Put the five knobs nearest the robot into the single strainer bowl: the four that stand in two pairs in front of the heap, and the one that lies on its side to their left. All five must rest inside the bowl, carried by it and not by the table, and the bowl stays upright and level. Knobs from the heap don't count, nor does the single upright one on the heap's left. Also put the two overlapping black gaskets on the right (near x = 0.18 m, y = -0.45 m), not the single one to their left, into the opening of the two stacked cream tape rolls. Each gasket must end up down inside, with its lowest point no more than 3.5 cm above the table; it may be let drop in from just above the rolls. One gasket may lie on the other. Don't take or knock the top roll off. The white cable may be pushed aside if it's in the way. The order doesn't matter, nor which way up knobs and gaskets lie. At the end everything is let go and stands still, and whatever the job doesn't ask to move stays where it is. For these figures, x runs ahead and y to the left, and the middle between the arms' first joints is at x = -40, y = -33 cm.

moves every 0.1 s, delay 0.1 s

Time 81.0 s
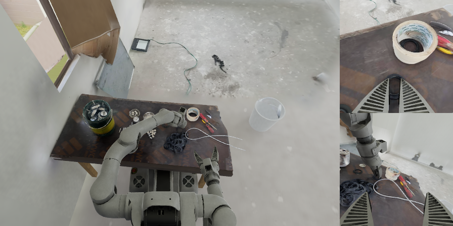C556 R556793383498536593594470514119e521757226 L528834453523587543590499456021e452723367

L499501499500500501511
L498501499500500501511
L499501499500500500511
L499501499500500500511
L499501499500500500511
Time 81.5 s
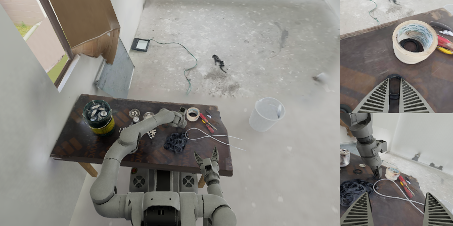C556 R556793383498536593594470514119e521757226 L527834453522587544590499456021e452723367

L499501499499500500511
L499501499499500501511
L499501499500500501511
L499501499500500500511
L499501499500500500511
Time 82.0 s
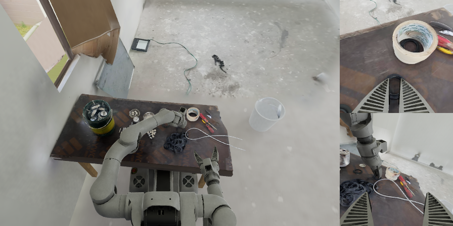C556 R556793383498536593594470514119e521757226 L527834453522587543590499456021e452723367

L499501499500500500511
L499501499500500500511
L499501499499500500511
L499501499499500501511
L499501499500500501511
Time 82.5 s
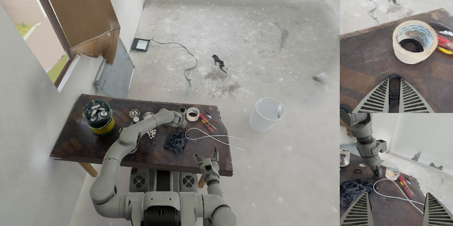C556 R556793383498536593594470514119e521757226 L527834453523587543590499456021e451723367

L499501499500500500511
L499501499500500500511
L499501499500500500511
L499501499500500500511
L499501499499500501511
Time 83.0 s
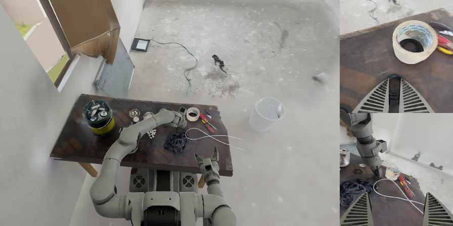C556 R556793383498536593594470514119e521757226 L527834453523587544590499456021e452723367

L499501499499500501511
L499501499500500500511e498500500
L499501499500500500511
L498501499500500500511
L499501498500500500511
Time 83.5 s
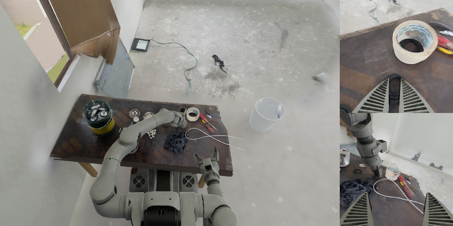C556 R556793383498536593594470514119e521757226 L528834453522587544590499456021e452723367

L499501499500500501511
L499501499499500501511
L499501499499500500511
L499501499500500500511
L499501498500500500511
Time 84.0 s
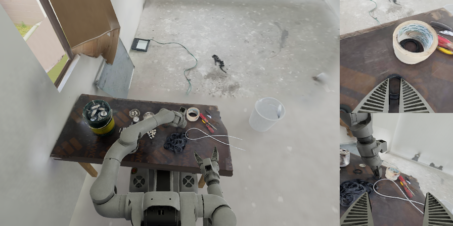C556 R556793383498536593594470514119e521757226 L527834453522587543590499456021e452723367

L499501498500500500511
L499501499499500500511
L499501499499500501511
L499501499500500501511
L499501498500500500511
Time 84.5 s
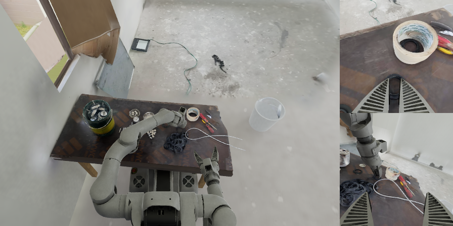C556 R556793383498536593594470514119e521757226 L527834453522587543590499456021e452723367

L499501498500500500511
L499501499499500500511
L499501499499500500511
L499498499500500501511
L499496499500500501511
